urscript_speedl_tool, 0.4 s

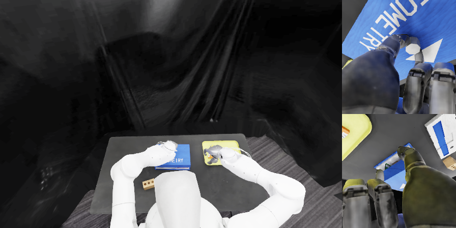R 227 1094 534, -16 99 1, 16 3 -99, 46, tips -49 -69 201, -47 -124 200, -22 -77 99, -3 -78 93, 16 -85 82. L -23 1131 598, -12 99 -1, 3 1 100, 20, tips -47 77 196, -47 105 194, -28 75 100, -8 77 94, 9 86 86. Camera 1231, -2 75 66, 100 3 0

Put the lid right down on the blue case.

speedl(in_tool([0.000, 0.000, 0.000, 0.00, 0.00, 0.00]), a=5) # right
rq_move(126) # right
set_thumb([0.000, 0.000, 0.000]) # right
set_index([0.000, 0.000, 0.000]) # right
set_middle([0.000, 0.000, 0.000]) # right
set_ring([0.000, 0.000, 0.000]) # right
set_little([0.000, 0.000, 0.000]) # right
speedl(in_tool([-0.004, 0.003, 0.029, -0.03, -0.02, 0.01]), a=5) # left
rq_move(255) # left
set_thumb([0.000, 0.000, 0.000]) # left
set_index([0.000, 0.000, 0.000]) # left
set_middle([0.000, 0.000, 0.000]) # left
set_ring([0.000, 0.000, 0.000]) # left
set_little([0.000, 0.000, 0.000]) # left
